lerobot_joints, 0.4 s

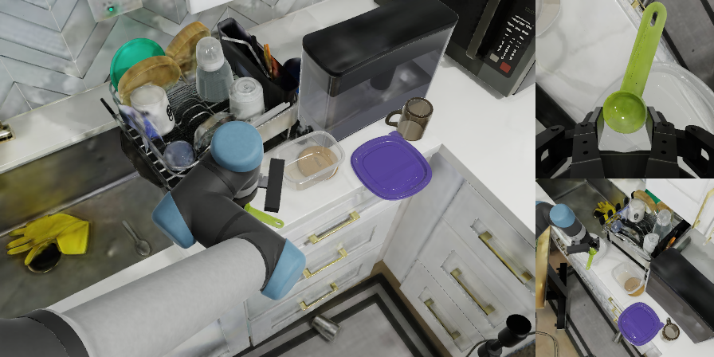R joints -215 -85 124 -138 -78 58, 494 -118 346, 22 9 -97, -97 4 -22, 39. Camera 25 -220 1144, 56 5 -83, 8 -100 0
{"j1.pos": -214.6, "j2.pos": -84.5, "j3.pos": 124.4, "j4.pos": -137.9, "j5.pos": -78.5, "j6.pos": 58.1, "grip.pos": 46}

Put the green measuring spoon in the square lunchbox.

{"j1.pos": -209.2, "j2.pos": -89.9, "j3.pos": 129.5, "j4.pos": -135.7, "j5.pos": -77.4, "j6.pos": 48.7, "grip.pos": 0}
